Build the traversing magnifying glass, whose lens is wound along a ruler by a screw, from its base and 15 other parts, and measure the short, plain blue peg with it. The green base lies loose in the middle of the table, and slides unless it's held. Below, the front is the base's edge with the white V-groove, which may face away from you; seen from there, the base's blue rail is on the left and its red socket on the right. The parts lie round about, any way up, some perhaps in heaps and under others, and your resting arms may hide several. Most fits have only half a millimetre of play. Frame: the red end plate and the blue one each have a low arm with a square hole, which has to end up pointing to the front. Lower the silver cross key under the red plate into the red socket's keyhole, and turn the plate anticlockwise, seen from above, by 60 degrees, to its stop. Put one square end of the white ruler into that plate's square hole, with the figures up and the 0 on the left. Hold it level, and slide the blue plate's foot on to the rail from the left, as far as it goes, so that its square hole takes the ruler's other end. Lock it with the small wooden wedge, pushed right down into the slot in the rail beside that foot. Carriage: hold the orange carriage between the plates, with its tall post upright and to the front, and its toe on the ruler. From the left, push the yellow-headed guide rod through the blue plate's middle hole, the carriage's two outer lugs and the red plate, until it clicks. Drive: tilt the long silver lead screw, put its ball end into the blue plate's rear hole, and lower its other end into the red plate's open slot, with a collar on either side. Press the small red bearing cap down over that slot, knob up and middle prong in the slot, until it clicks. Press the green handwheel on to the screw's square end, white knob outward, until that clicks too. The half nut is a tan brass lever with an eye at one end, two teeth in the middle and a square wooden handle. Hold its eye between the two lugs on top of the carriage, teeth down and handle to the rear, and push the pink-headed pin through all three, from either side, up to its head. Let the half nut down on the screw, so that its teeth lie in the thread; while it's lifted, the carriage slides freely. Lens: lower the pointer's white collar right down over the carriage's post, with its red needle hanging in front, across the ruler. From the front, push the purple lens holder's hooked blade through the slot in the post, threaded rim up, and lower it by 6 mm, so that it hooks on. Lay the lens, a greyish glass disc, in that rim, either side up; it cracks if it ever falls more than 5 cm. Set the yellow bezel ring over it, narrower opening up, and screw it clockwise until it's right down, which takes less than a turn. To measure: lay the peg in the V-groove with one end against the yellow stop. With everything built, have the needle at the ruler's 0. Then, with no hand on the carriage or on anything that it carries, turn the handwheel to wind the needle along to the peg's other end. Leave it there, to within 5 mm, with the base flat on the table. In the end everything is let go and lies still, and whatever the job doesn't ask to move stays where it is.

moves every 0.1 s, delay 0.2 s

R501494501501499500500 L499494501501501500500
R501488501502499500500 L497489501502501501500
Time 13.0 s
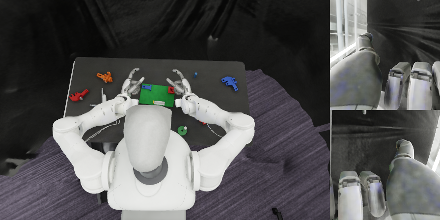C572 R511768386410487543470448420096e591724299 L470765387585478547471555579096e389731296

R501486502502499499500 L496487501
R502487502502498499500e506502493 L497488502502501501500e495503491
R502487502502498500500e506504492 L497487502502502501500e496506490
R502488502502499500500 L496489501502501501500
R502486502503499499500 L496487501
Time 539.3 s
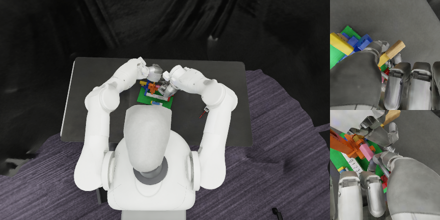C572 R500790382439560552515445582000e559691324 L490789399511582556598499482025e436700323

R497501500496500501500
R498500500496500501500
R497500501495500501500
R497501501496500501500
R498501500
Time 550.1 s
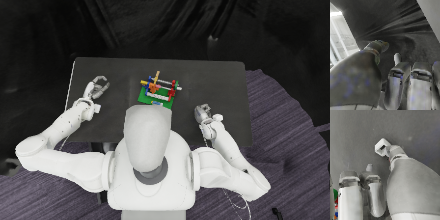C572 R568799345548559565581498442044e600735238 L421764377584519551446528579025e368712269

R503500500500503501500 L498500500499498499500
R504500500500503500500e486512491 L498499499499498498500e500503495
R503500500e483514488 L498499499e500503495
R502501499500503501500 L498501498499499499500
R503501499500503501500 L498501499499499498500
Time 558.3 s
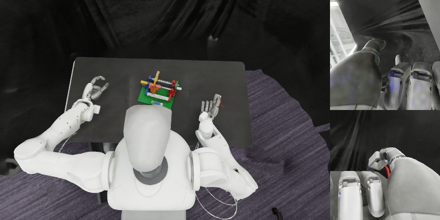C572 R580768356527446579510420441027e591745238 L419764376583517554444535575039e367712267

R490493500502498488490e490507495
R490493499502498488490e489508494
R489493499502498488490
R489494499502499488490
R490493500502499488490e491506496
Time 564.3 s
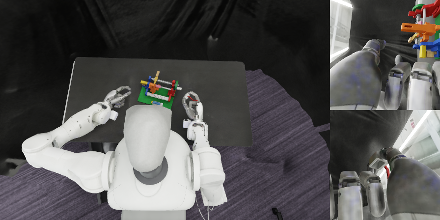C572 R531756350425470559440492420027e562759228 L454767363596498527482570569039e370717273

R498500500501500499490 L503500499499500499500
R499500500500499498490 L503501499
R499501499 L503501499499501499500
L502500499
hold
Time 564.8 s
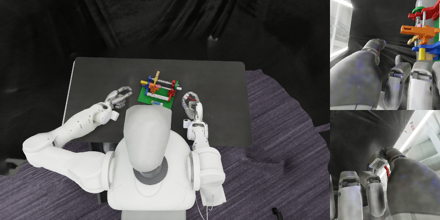C572 R531756350424472559440494420027e561759228 L455767362597498526483571569039e370718274

Re495501500
Re495501500
hold
hold
R497501500501500497490 L506501498499501498500
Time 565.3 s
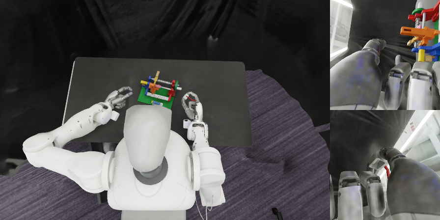C572 R531756349424472558441494420027e560759228 L456767362597497525484571568039e370718274

R494503499502499495490 L512501496497503496500
R494503498502499495490 L514501495497503496500
R494503497502499494490 L513501496497503497500
R494503497502499494490 L513501496497503496500
R494504498502499495490 L513501496497503496500
R495503499501499496490 L511501496497502497500
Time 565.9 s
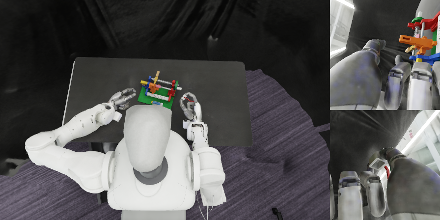C572 R528758349421478557442502419027e561759228 L461767360597493521491575565039e371720276

R495502498501500495490 L511502496497502497500
R494503498502500494490 L513502495497503497500
R493504498502499494490 L514501495497503496500
R493503498502499495490 L514501496497503496500
R494503498502499495490 L513501496497503496500
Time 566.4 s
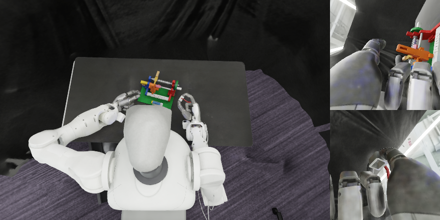C572 R524760348418484555443510418027e562759228 L468768358598488517499579561039e373722278

R494504498502499494490 L513501495497503496500
R495503498501499495490 L511502496498503497500
R495503498501499496490 L511502496498503497500
R494503498502499495490 L513501495497503497500
R493503498502499494490 L514501495497503496500
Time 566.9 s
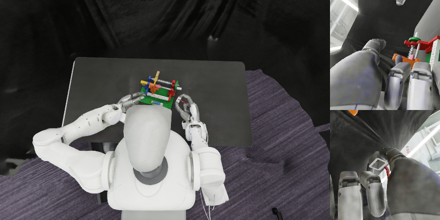C572 R521762347416491553446517418027e564759229 L474768355598482513508582557039e375724281

R493504498502499494490e510498504 L514501496497503496500
R494504498502499494490e511497504 L513501496497502496500
R494504498501499494490 L513501495497503496500
R495503498501499496490 L511501496497503497500
R495502498502499496490 L511501496497502497500
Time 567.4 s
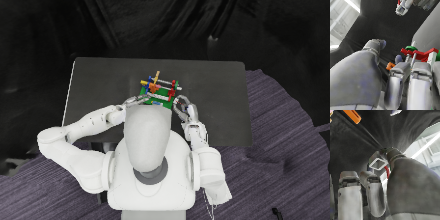C572 R518764345414498552450525417027e567758230 L481769353597476509516584551039e377727283

R494503498502499495490 L513501496497502497500
R494504498501499494490e510497505 L514501495497503496500
R494504498501499494490e512497505 L513502495497503496500
R494503498502499494490 L513502495497503497500
R494503499502499495490 L512501496497503497500
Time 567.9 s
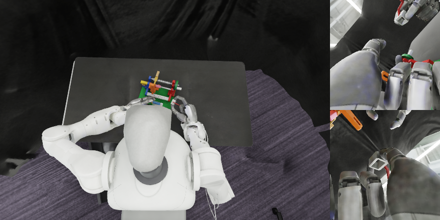C572 R514766344414505550454532417027e570757231 L488769350595471506524586545039e380730286

R495503499501499496490 L511501496498502497500
R497502499 L507501498
R497501499501500497490e508497505 L506500498499502498500
R496502499501500496490e510497506 L507500498498502497500
R496502499501499497490 L508501497498502498500
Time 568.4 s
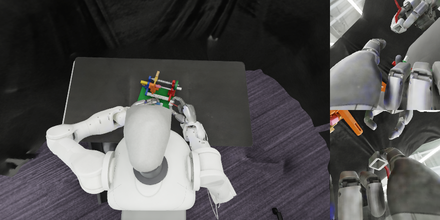C572 R512767344414511549457537417027e572757232 L493770348594467503529587541039e383732288

R497501499501499497490 L507501497498501498500
R497501499501500497490 L506501498498501498500
R497502499501500498490 L506500498
R497502499501500498490e506498505 L505500498499501499500
R498501500e508498506 L505500498499501498500
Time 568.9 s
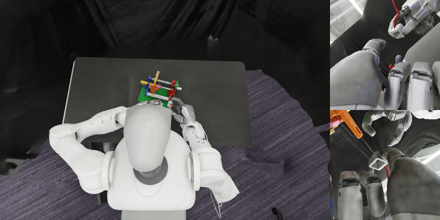C572 R510768343414515549460540418027e575756234 L496770347593464502533587537039e385734289

R499501500500499498490 L504501499
R498501500 L504500499499501499500
R498500500501500498490 L503500499
R498501500 L503500499499501499500
L503500499
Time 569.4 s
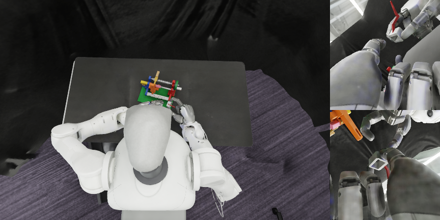C572 R509769343414517548462542418027e577755235 L498770346592462501536587535039e386735290

R498501500500499499490 L503500499500501499500
R498501499501499498490e506498504 L503501499
Re506498504 L504501498499501499500
R499501500 L503500499
R498501500500500498490 L503500499499501499500
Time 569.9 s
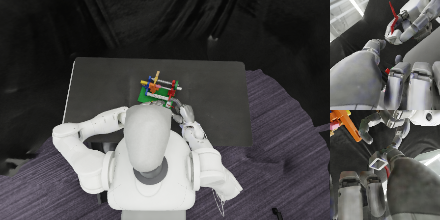C572 R508769342414518548464544418027e578755236 L500771346592460500537587533039e387736290

L503500499
R498500500 L503500499499500499500
L502501499
hold
hold
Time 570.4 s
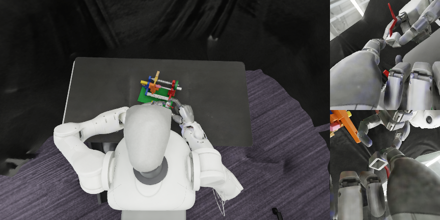C572 R508769342415520548465545418027e579755236 L502771345591459500539587531039e388736291

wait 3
L505497499500499499500
L510493498500498499500
L507495498
L504498500
L503498500
L503498500
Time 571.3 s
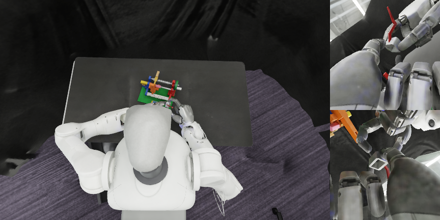C572 R507769342414520548465545418027e579755236 L504769344591458502539586532039e389737291

L503498500
L503498500
L503498500500499500500
L503498500
L503498500
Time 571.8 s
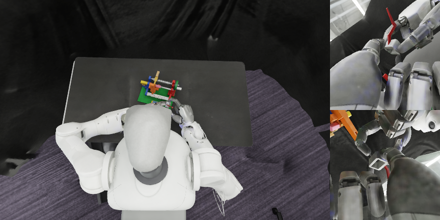C572 R507769342414520548465545418027e579755236 L506768344591458502539586532039e390738291

L502499500
L502499500
L503498501
L502498501
L502499500
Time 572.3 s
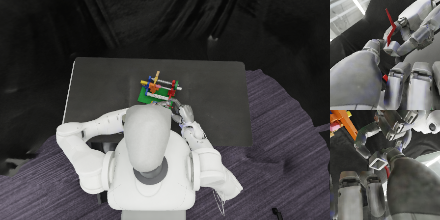C572 R507769342414520548465545418027e579755236 L507768344591458503539586532039e390738292

L503499500
L502499500
hold
hold
hold
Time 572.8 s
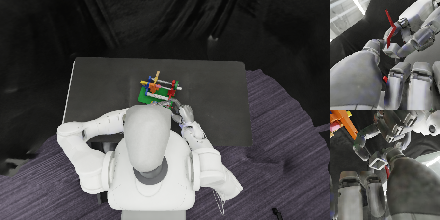C572 R507769342414520548465545418027e579755236 L508767344591458503539586532039e391738292

hold
L500499500500500500460
L500499500500500500460
L500500500500500500475
L500500500500500500475
L500500499500500500475
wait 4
R500500500500500499523
R500500500500500499523
R501501500500500500518
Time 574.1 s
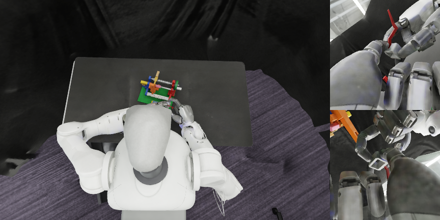C572 R507769342414520548465545418027e579755236 L508767344591458503539586532027e391738292

L500500501500500500478
L500500501500500500478
L500500501500500500478
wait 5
L496496500501500501490
L491492501503501502490
L489492502503501503490
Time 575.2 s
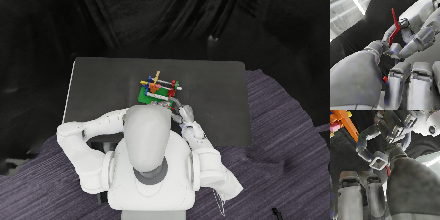C572 R507770342415520548465545418044e579755236 L508767344591458502539586532025e390738292

L489491502503501502490
L489491502503501502490
L492494501502501502490
L493498505507503506490
L493501509512505510490
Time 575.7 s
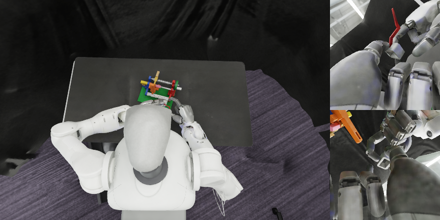C572 R507770342415520548465545418044e579755236 L503762345592462498536586536025e386733291

L492501511514505512490
L492501511514506512490
L492501511513506512490
L493501511513506511490
L493501511514506511490
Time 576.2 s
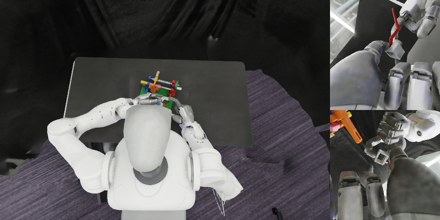C572 R507770342415520548465545418044e579755236 L499763350597482483525581553025e385728294

L493501510514505512490
L493501510513505512490
L493501511513506511490
L493501511514506511490
L493501511514506512490
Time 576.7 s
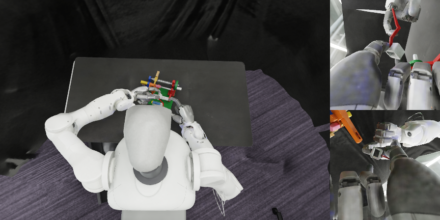C572 R507770342415520548465545418044e579755236 L496763355595508471516569570025e385723297

L493501510513506512490
L493501510513506511490
L493501511514506511490
L494501511514506511490
L494501510514506511490
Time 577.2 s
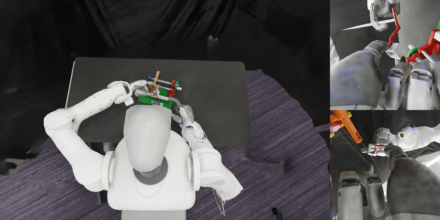C572 R507770342415520548465545418044e579755236 L492765361587536466512551585025e387718301

L494500510513505511490
L496500506507503507490
L496501505507503506490
L495501507509504508490
L496500507508504507490
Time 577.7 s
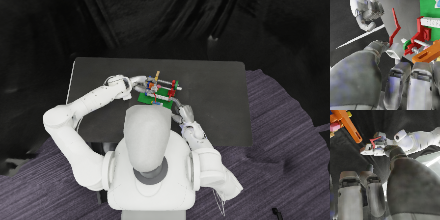C572 R508770342415520548465545418044e579755236 L489765365576557469513534593025e388713303

L496501506508503506490
L496500506508503506490
L497500505507503506490
L498500504506503505490
L497501504506503504490
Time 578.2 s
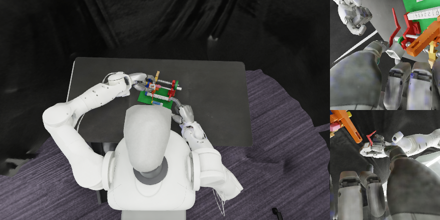C572 R508770342415520548465545418044e579755236 L487766369566570475515521597025e388711304

L497501504505502504490
L498500504505502504490
L498500504505502504490
L498500503504502503490
L498500503503501503490
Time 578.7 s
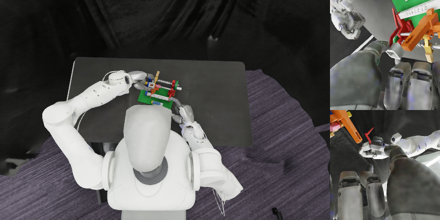C572 R508770342415520548465545418044e579755236 L486766371559578479519512598025e389709305

L499500502503501502490
L499500502503502502490
L499500502503502503490
L498501502504501503490
L498501503504501503490
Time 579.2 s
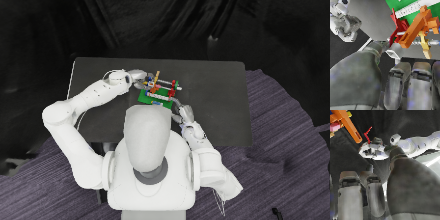C572 R508770342415520548465545418044e579755236 L485766373555582483521507598025e389708306

L498500503503502503490
L498500503503502503490
L498501503504502503490
L499500502504501503490
hold
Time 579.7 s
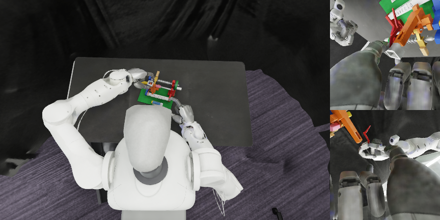C572 R508770342415520548465545418044e579755236 L484767374550586487523501597025e390707306

hold
hold
hold
L501501501499499500490
L502502501497499499490
L503502500497499499490
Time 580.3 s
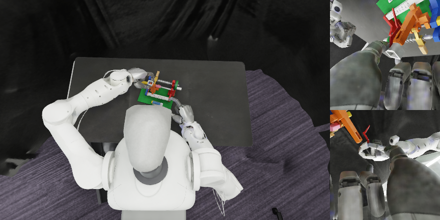C572 R508770342415520548465545418044e579755236 L484767375548587489524500597025e390707306

L503501500497498499490
L503502500497498499490
L503502501497498499490
L503502501497498499490
L503502500498499499490
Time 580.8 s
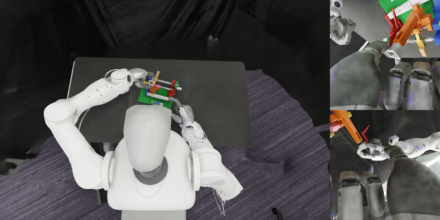C572 R508770342415520548465545418044e579755236 L485768375550585486520504598025e391707307

L503501500
hold
hold
hold
hold
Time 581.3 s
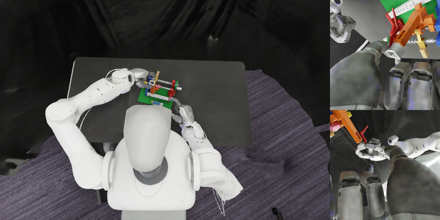C572 R508770342415520548465545418044e579755236 L486768375551584484519507598025e392708308

L500502500499499500490
L500504499
L500504499499499499490
L500502500
L500502501
L500503500
L501502500
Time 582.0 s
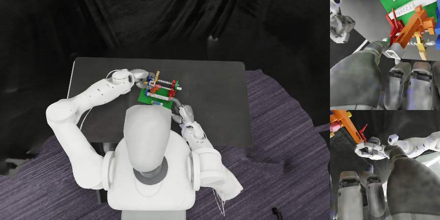C572 R508770342415520548465545418044e579755236 L486770375552584484518508598025e392709308

L501502500
L500503500
L500503500
L500503500
L500503500
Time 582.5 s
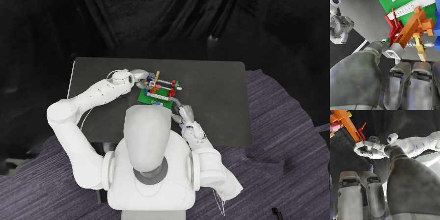C572 R508770342415520548465545418044e579755236 L486771375552584484518508598025e393709308

L500502500
L500502500
L500503500
L500503500
hold
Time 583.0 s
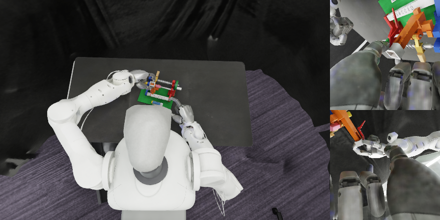C572 R508770342415520548465545418044e579755236 L486772375552584484518508598025e393710308

hold
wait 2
L501506500500502499490
L501510501499504498490
L500507500499503499490
L500507500500502499490
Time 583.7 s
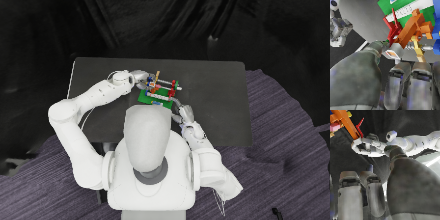C572 R508770342415520548465545418044e579755236 L486774375553583482520508598025e393711308

L500510499
L500510499
L500507500
L500508500
L500508500
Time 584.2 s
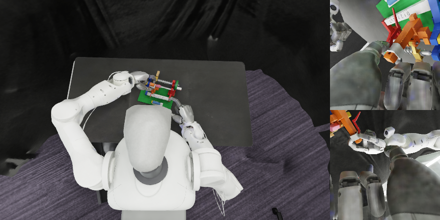C572 R508770342415520548465545418044e579755236 L486778375554582481522508597025e395713309

L500507499
L500505500
L500505500
L500505500
L500504500
